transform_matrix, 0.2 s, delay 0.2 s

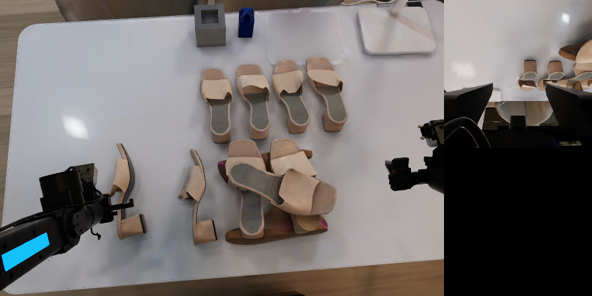R 361 -352 207, 53 0 -85, 1 100 1, 75. L 366 304 91, 31 1 -95, -6 100 -1, 0. Camera 233 45 804, 32 -4 -95, -11 -99 0
right matrix: -0.848 0.009 0.530 0.361 0.012 1.000 0.002 -0.352 -0.529 0.008 -0.848 0.207; gripper: 0.075
left matrix: -0.949 -0.057 0.309 0.366 -0.056 0.998 0.013 0.304 -0.309 -0.005 -0.951 0.091; gripper: 0.000

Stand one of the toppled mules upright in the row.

right matrix: -0.848 0.011 0.530 0.361 0.013 1.000 0.000 -0.352 -0.530 0.007 -0.848 0.207; gripper: 0.076
left matrix: -0.945 -0.059 0.322 0.370 -0.058 0.998 0.011 0.291 -0.322 -0.008 -0.947 0.060
